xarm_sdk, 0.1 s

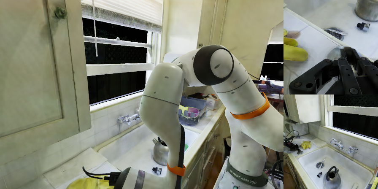R 350 293 40, 55 -64 -54, -75 -66 2, 16. Camera 5 631 621, 64 -72 -28, -74 -67 2
arm.set_servo_cartesian([349.7, 292.9, 40.1, 177.8, -57.2, -46.6])
arm.set_gripper_position(150)

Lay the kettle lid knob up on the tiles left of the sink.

arm.set_servo_cartesian([353.8, 296.6, 37.9, 180.1, -56.9, -47.6])
arm.set_gripper_position(358)
